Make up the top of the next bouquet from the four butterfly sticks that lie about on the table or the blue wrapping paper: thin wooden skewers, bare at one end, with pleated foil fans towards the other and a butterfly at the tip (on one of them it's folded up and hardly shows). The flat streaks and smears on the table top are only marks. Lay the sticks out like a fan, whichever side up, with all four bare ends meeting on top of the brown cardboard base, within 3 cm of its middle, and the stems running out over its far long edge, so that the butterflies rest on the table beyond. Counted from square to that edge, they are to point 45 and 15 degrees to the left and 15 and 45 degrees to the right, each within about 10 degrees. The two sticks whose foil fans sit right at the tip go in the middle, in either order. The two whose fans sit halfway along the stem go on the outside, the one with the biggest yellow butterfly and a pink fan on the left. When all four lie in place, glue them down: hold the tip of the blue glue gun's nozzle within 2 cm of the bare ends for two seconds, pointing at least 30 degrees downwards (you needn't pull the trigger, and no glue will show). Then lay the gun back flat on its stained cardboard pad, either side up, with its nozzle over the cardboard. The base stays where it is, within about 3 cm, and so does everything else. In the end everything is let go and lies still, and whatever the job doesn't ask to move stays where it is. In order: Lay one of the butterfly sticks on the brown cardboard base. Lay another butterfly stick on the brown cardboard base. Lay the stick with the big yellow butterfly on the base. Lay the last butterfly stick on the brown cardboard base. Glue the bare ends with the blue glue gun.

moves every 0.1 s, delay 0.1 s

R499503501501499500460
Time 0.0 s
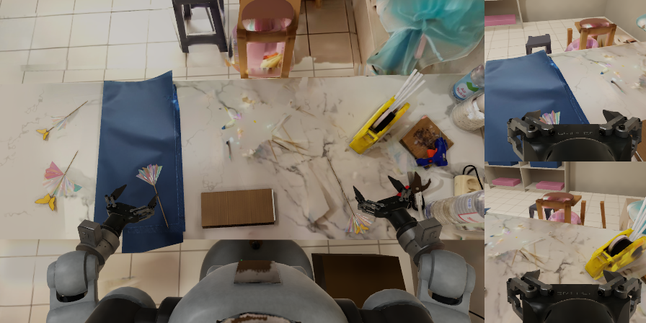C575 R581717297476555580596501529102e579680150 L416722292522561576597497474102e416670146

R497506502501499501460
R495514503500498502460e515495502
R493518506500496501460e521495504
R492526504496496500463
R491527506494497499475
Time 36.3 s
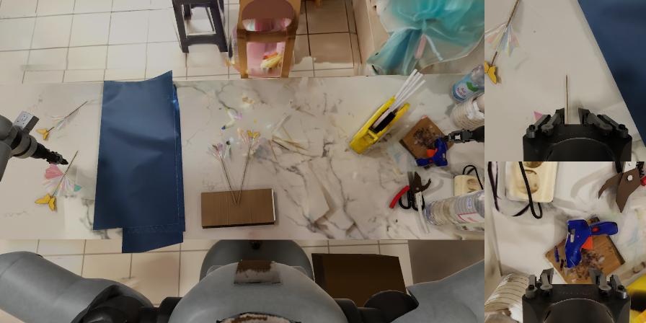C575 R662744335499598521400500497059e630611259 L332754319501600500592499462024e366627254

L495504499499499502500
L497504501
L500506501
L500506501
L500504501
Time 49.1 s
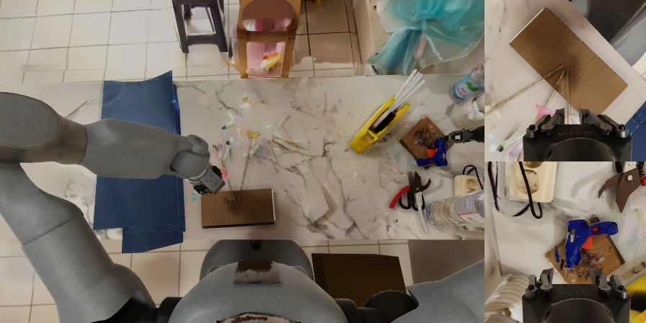C575 R662744335499598521400500497059e630611259 L466746294509599491433499425024e406598289

L471500519504500503500e487497491
L469501519503500503500e486499491
L470501519503500503500
L470500520504501504500
L469500519503501504500
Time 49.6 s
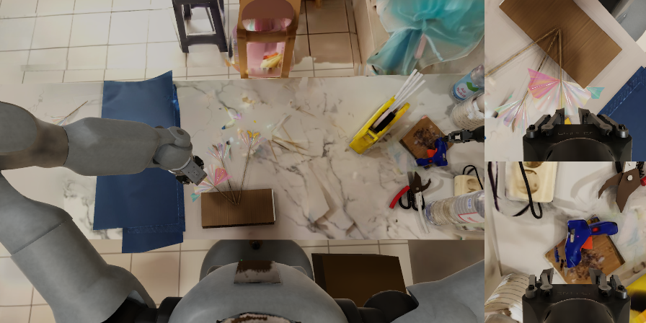C575 R662744335499598521400500497059e630611259 L451746303503600497433500426024e401596285

L470501519503500503500
L469501520504500503500
L470500520504501504500
L470500520503500504500
L470501520503500503500e489503493
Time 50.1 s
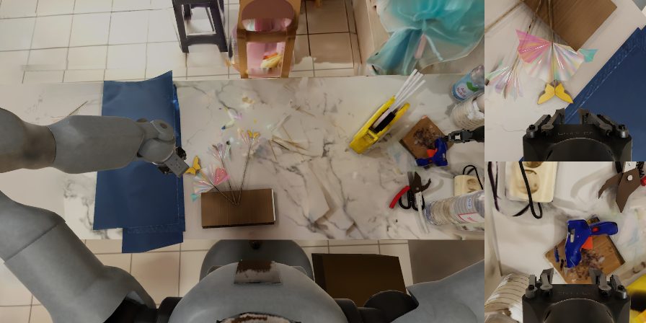C575 R662744335499598521400500497059e630611259 L436746313497600503432500427024e398594282

L468501520504500503500e488504493
L469501519503500504500
L470500519503501504500
L470500521504501503500
L469500520504500503500
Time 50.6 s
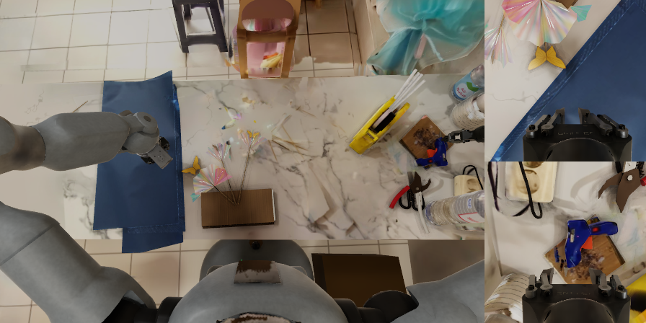C575 R662744335499598521400500497059e630611259 L420747322491599508431500428024e394595279

L469500520503500504500
L470500520503501504500
L469501520504501503500e491506495
L468502518504500503500e489508495
L469502518503500503500
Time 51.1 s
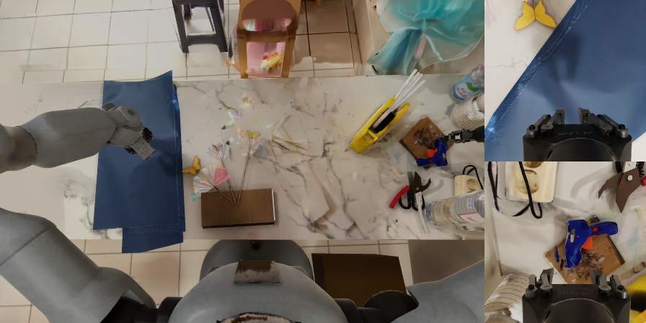C575 R662744335499598521400500497059e630611259 L404747332485598515430500429024e392596278

L471501519503501503500
L469501519504500504500
L468501518503500504500
L468501519503500504500
L468500520504500503500
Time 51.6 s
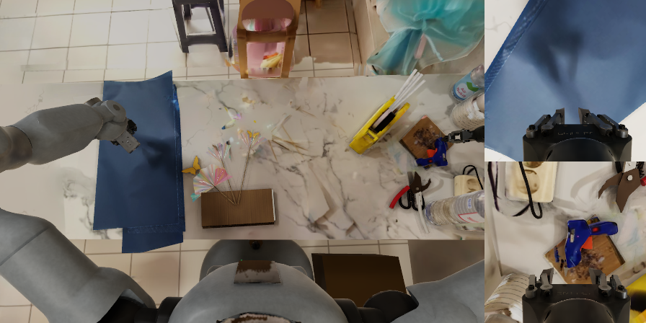C575 R662744335499598521400500497059e630611259 L389747341479596520429500429024e390599278

L469501519504501503500e493509498
L468501518503501504500
L470501519503500503500
L470500521504500503500
L468501519504500504500
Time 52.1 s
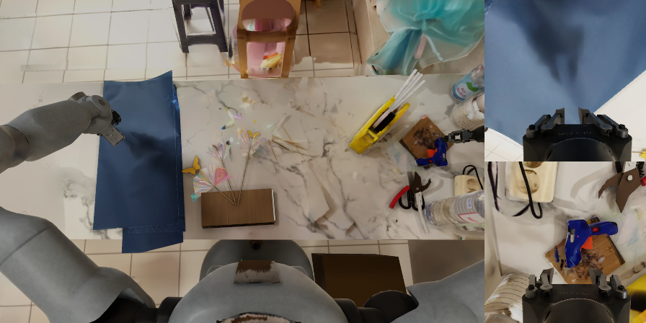C575 R662744335499598521400500497059e630611259 L373748351474593527428500430024e388603278

L468501518503501504500
L468501519503501503500
L467500519504500503500
L467500519504500504500
L469500519503501504500
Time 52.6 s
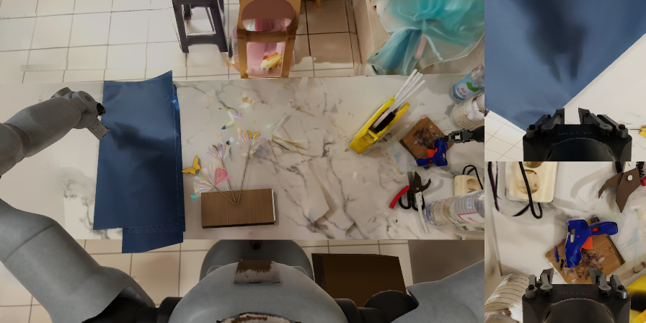C575 R662744335499598521400500497059e630611259 L359748359470590532428501431024e388608279

L470500520503501504500
L470499522504501504500e498517503
L470499521504501503500e497518502
L469500520504500503500
L468500520504500504500
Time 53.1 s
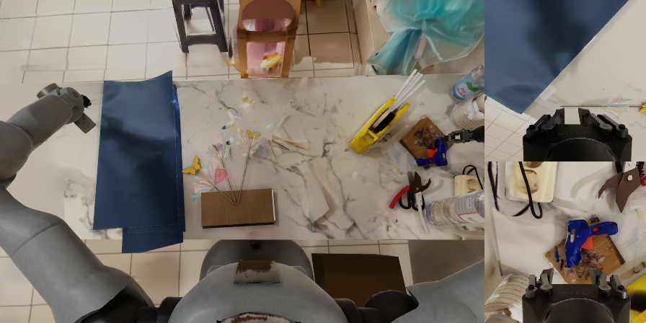C575 R662744335499598521400500497059e630611259 L342749369464585538427500432024e387616282

L472500519503501503500
L483499513502501502500
L487502511502501502500
L490508512502501501500
L489508509
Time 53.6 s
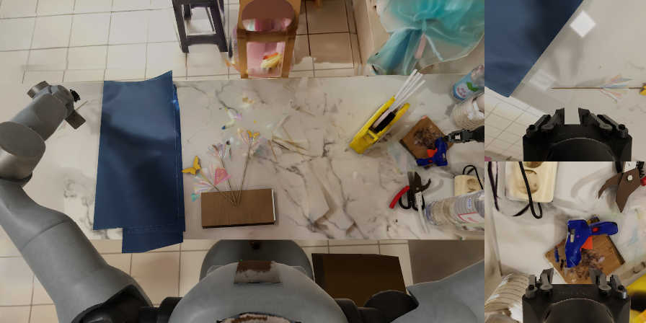C575 R662744335499598521400500497059e630611259 L331750376462582542426500432024e388624284

L493507507501500501500
L497508506
L500509504
L500507503
L501505503501500500500
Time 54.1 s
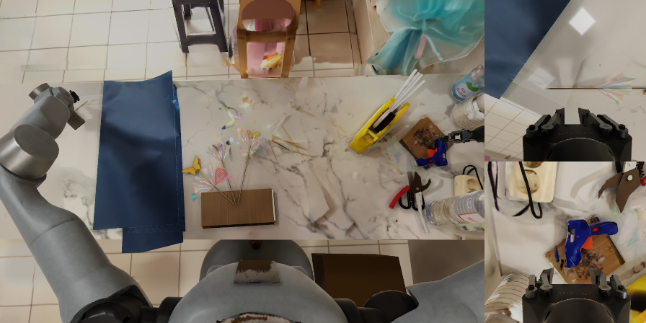C575 R662744335499598521400500497059e630611259 L327754378461581543426500432024e390631285

L502506502
L502506502
L503506503
L503504503
L503502502
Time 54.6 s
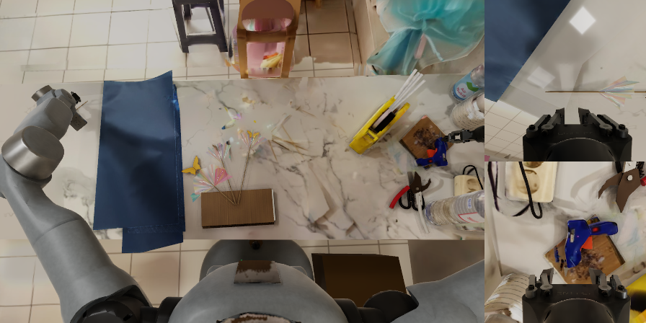C575 R662744335499598521400500497059e630611259 L327757378460581543427500432024e390634286

L502501502
L502501502
L503501501
L504501501
L503501502
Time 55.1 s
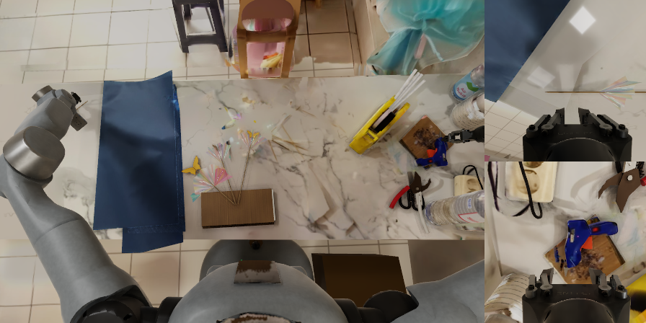C575 R662744335499598521400500497059e630611259 L327757378460581543427500432024e391635286

L502500502
L503500502
L503501502
L503500502
L503500502
L503501501
L503501501
L503501501
L503500502
L503500502
L503500502
L503500502
L502500502
hold
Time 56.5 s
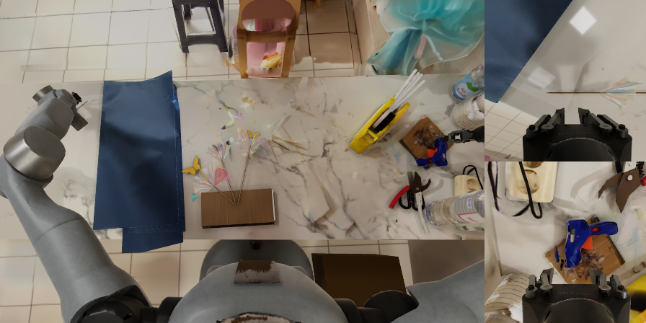C575 R662744335499598521400500497059e630611259 L328757378460581543426500432024e391635286

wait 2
L501502500
L501505499500501501500
L500506499
L500506498
L499505498
L499505499
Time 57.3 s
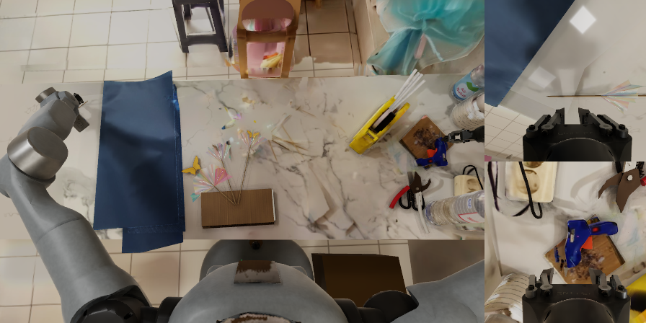C575 R662744335499598521400500497059e630611259 L328759378460581543426500433024e391636286

L500505500
L500505500
L500505500
L499504500
L499503500e506502504
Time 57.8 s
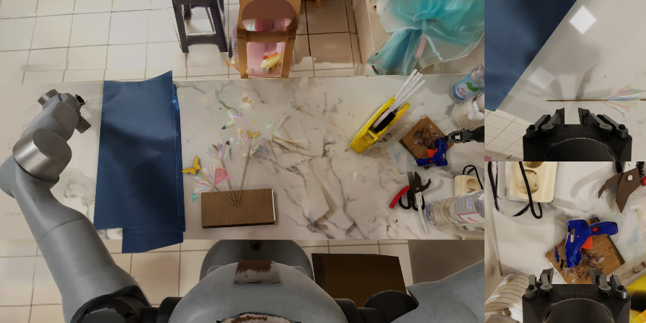C575 R662744335499598521400500497059e630611259 L328762378460581543426500433024e392639286

L500502500e506501504
L498502499
L498502499
L499503499
L500503499
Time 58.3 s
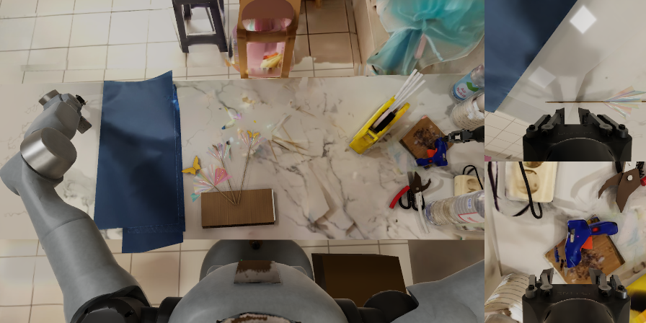C575 R662744335499598521400500497059e630611259 L328763378460581544426500433024e393640287

L500503499
L500503499
L500502500
L500502500
L500503500
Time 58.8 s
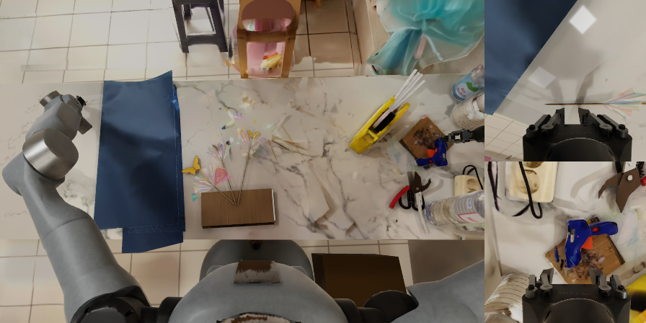C575 R662744335499598521400500497059e630611259 L328764378460581544426500433024e394641287

L500503499
L500500500
hold
hold
hold
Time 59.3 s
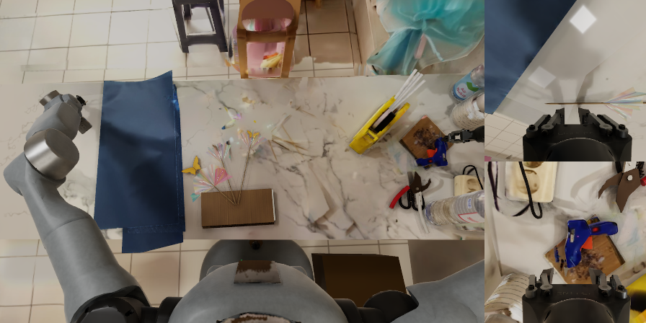C575 R662744335499598521400500497059e630611259 L327764379460581544426500433024e394641287

L502500498
L504501495
L507501489
L508501483
L510502480
L512503479
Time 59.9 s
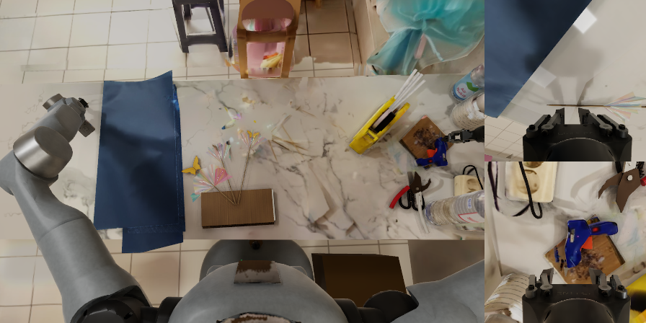C575 R662744335499598521400500497059e630611259 L330763376460580544426500433024e393636287

L511503477
L510503477
L508503476
L507502476
L505502476
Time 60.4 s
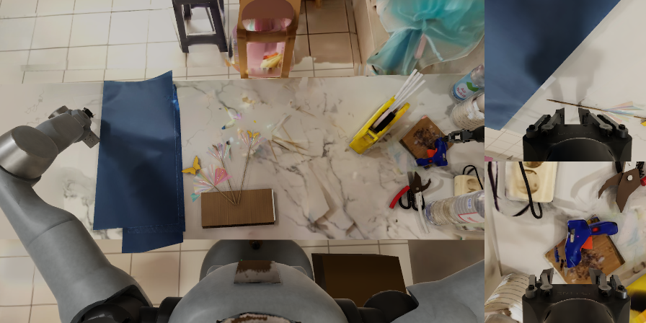C575 R662744335499598521400500497059e630611259 L336763366460580544426500433024e389628285

L504502475
L502502475
L501502475
L500501476
L499501476
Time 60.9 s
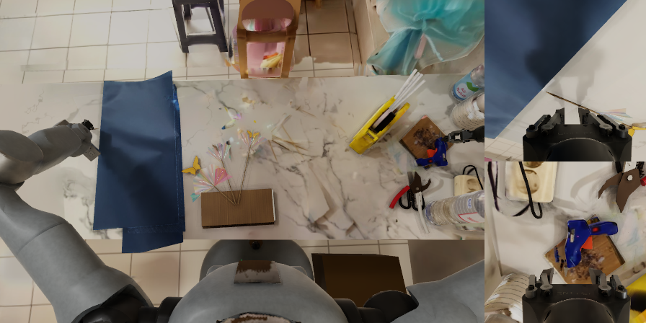C575 R662744335499598521400500497059e630611259 L338764355460580544426500433024e385622281

L497501476
L496501477
L496497481
L497493485
L497491491498496498500
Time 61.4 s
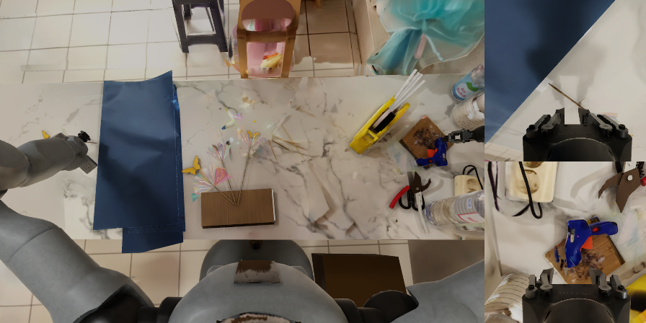C575 R662744335499598521400500497059e630611259 L336763345460581543426499433024e382619277

L497491494496493496500
L496491499494490493500
L494494499493488492500
L492493502494487492500
L493494501494486491500
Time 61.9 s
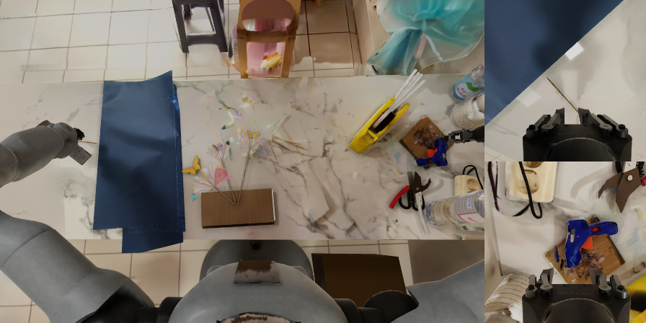C575 R662744335499598521400500497059e630611259 L335760341464589528438499422024e381615275

L492495502494486490500
L491495501494487490500
L490494502495487491500
L490494502496487491500
L491496502498491494500
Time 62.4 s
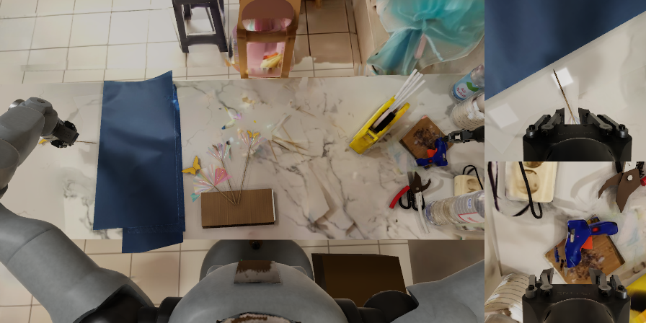C575 R662744335499598521400500497059e630611259 L335758340477597510457499410024e381619276

L491496502499494497500
L496499500499497498500
L496499500
hold
hold
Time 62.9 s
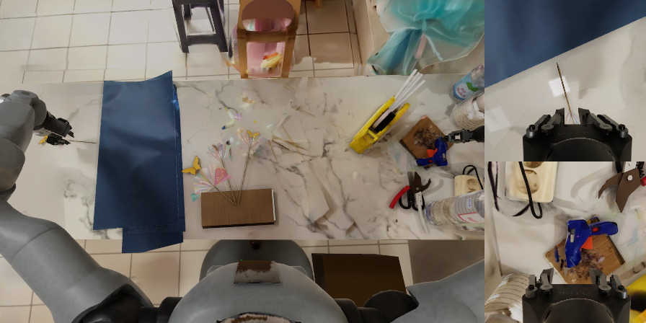C575 R662744335499598521400500497059e630611259 L332757341483598506466500406024e381624277

hold
L501502500500497501500
L503503500500494501500
L506505501500494500500
L504504501500495500500
L503504500500494500500
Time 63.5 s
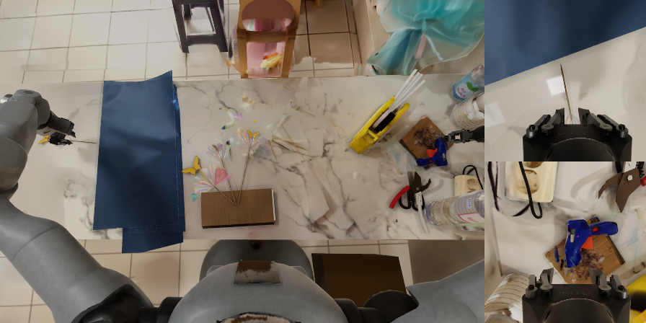C575 R662744335499598521400500497059e630611259 L334758341483598505473500404024e382624278

L503504501500493500500
L504504501500493500500
L503503502500495501500
L502503502500496501500
L503505501500495500500
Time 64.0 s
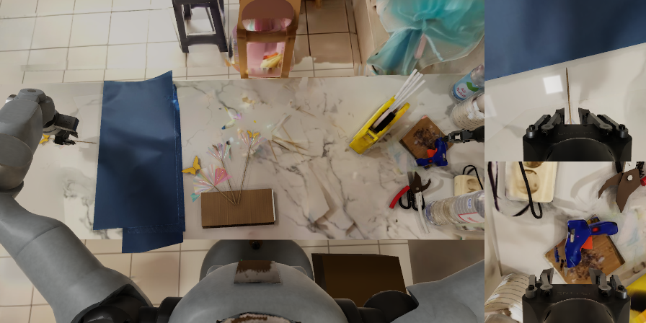C575 R662744335499598521400500497059e630611259 L335760341482598503484500401024e383626279

L502505501500494500500
L501505501500497500500
L500505501
L500504500
L501503501
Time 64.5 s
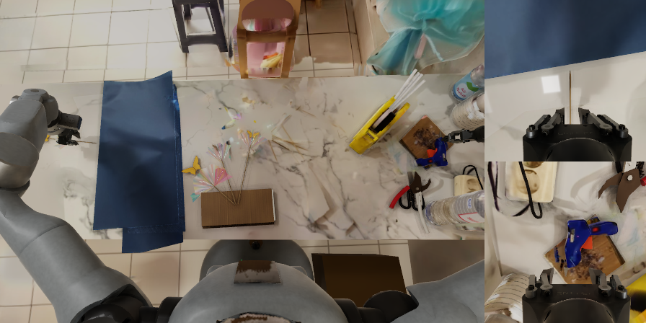C575 R662744335499598521400500497059e630611259 L336762341482598501489499401024e384629280

L501503502
L500503501
L500503500
L500503501
L501503501e505500505
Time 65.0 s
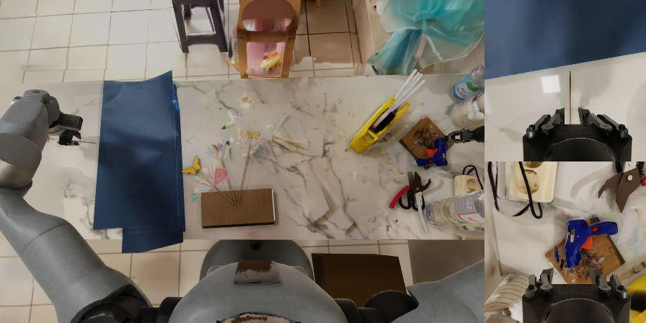C575 R662744335499598521400500497059e630611259 L336764341482598501489499401024e384630280

L501504500e505500505
L500500500
L500500500
hold
hold
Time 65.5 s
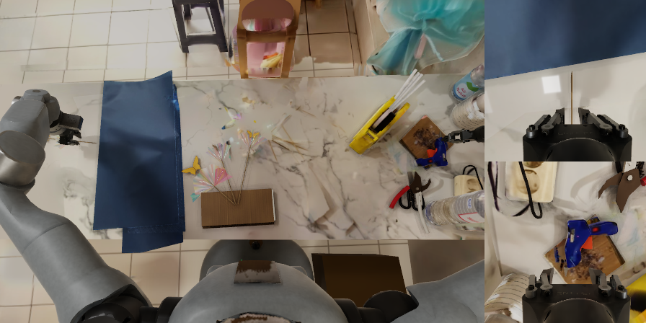C575 R662744335499598521400500497059e630611259 L336764342482598502489500401024e385630281

L500501499500500500490
L500502499500500500490
L500503499500500500485
L500503499500500500490
L500503499
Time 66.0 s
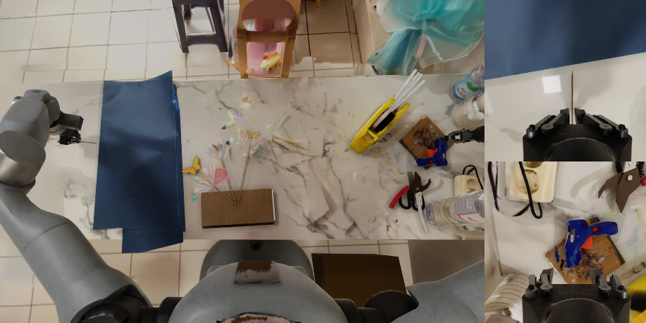C575 R662744335499598521400500497059e630611259 L336764342482598502489500401007e385630281

hold
L500491499
L501481499
L499466500
L500459498
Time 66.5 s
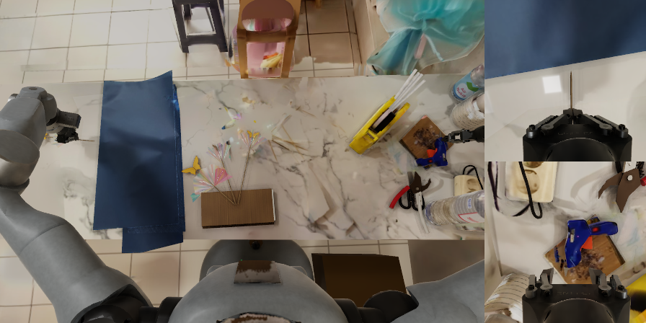C575 R662744335499598521400500497059e630611259 L336759342482598502489500401003e385626280

L500474499
L501494498
L500502495
L498501498
L498500499
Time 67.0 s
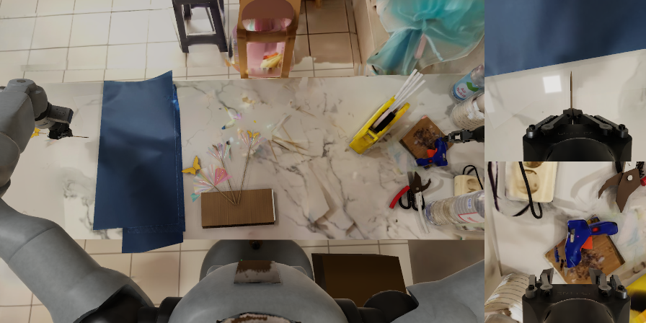C575 R662744335499598521400500497059e630611259 L337750342483598502489500401003e383618278

L498500499
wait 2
L503500498500501500500
L506499497500502500500
L514499495500505500500
L521499493500508500500
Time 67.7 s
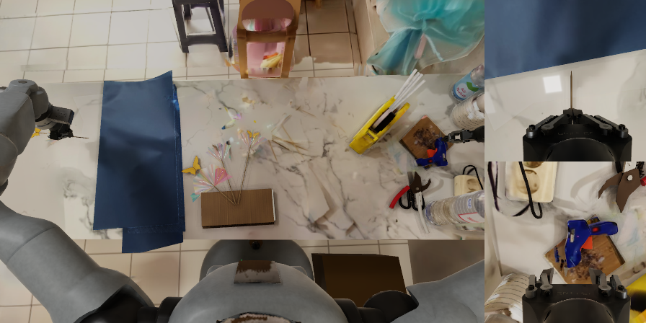C575 R662744335499598521400500497059e630611259 L338750341482598503486500401003e382616277

L530500490499510499500
L534501488499512498500
L536501487499513498500
L536501486499512498500
L537501487499512498500
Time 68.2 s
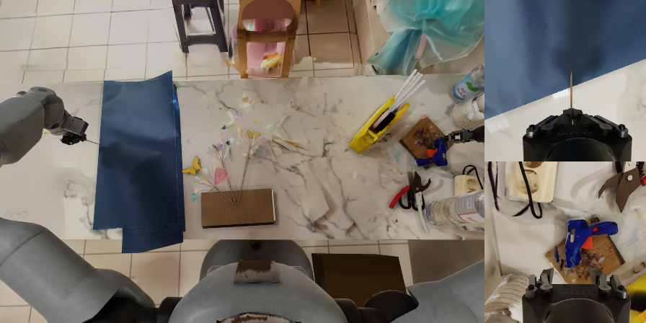C575 R662744335499598521400500497059e630611259 L352749337484599506467500406003e382608273

L537501488499513499500
L537500488499513499500
L537500488499513498500e497491492
L535500488499513499500e497493492
L537500489499512499500
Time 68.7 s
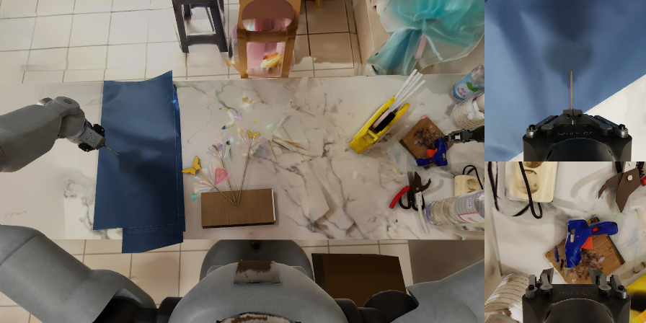C575 R662744335499598521400500497059e630611259 L369749332487599508446499416003e382602271

L539499490499513498500
L537499490500513498500
L535499488499513499500
L535500487499513499500
L536499490499513499500
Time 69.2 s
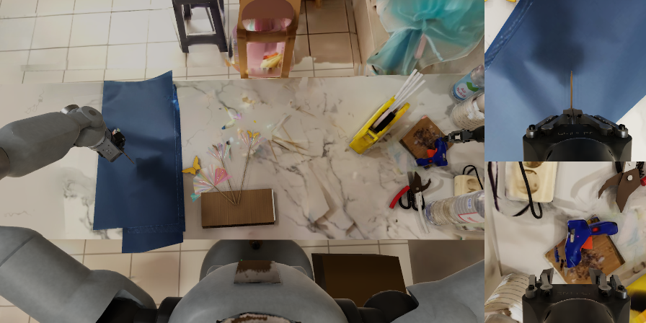C575 R662744335499598521400500497059e630611259 L387749327490599509428499431003e383598270

L536499488499512499500
L537498490499513499500e503497502
L536499489499513499500e503498502
L537499489499513499500
L536500488499513499500
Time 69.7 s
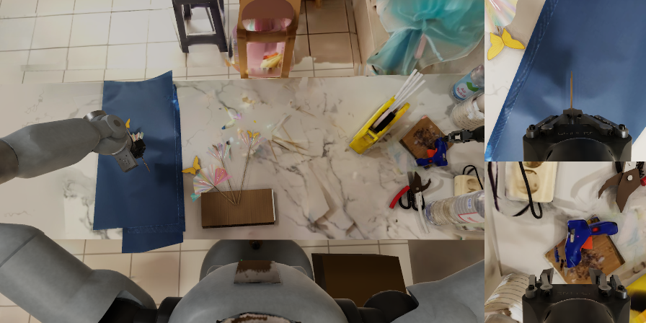C575 R662744335499598521400500497059e630611259 L404748322493599509414499449003e386595272

L537500489499513499500
L535500488499513499500
L536499489499513499500
L535500488499513499500
L536500489499513499500e510501509
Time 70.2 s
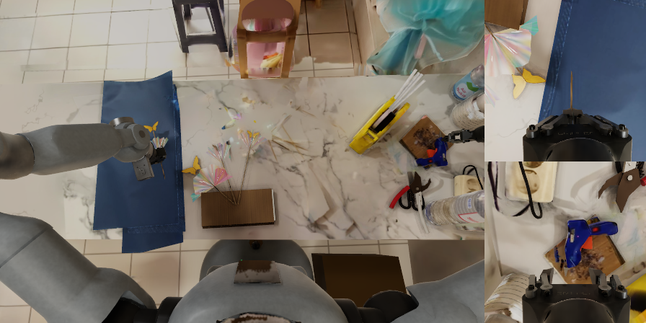C575 R662744335499598521400500497059e630611259 L421748317496600509404499470003e392593277

L535500488499513500500e510502510
L536499488499513500500
L536499488498513499500
L535499489499513500500
L534499489499513500500
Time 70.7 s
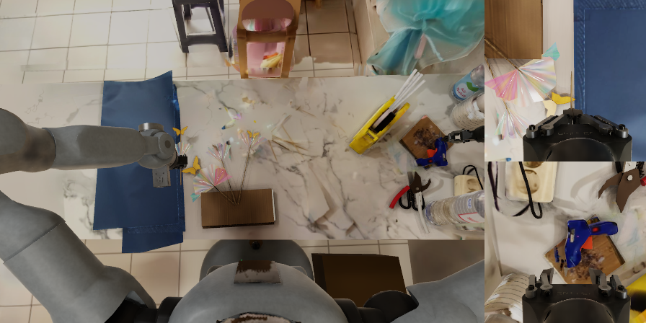C575 R662744335499598521400500497059e630611259 L439747312498600508400499493003e400593283

L535500487499513500500
L534500488499513500500
L535499488499513499500e516504511
L534499488498513500500e516505510
L534500488498513500500
